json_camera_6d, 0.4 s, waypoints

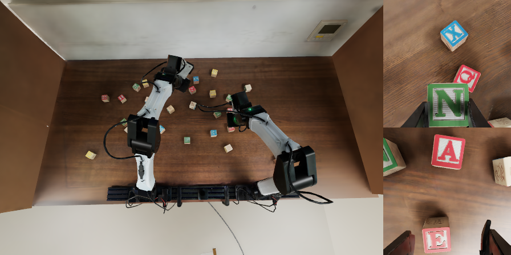R 213 -35 908, -2 5 100, 99 -13 2, 54. L -35 -227 931, 28 -19 94, 86 49 -16, 28. Camera 933, 0 -30 -95
{"right": {"position": [0.213, -0.035, 0.908], "rotation": [-0.134, -0.990, 0.049, 0.991, -0.133, 0.025], "gripper": 0.054}, "left": {"position": [-0.035, -0.227, 0.931], "rotation": [0.425, -0.854, -0.300, 0.859, 0.485, -0.163], "gripper": 0.028}}

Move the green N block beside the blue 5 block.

{"right": {"position": [0.206, -0.014, 0.890], "rotation": [-0.184, -0.981, 0.058, 0.982, -0.181, 0.048], "gripper": 0.055}, "left": {"position": [-0.059, -0.176, 0.894], "rotation": [0.414, -0.848, -0.331, 0.864, 0.481, -0.149], "gripper": 0.000}}
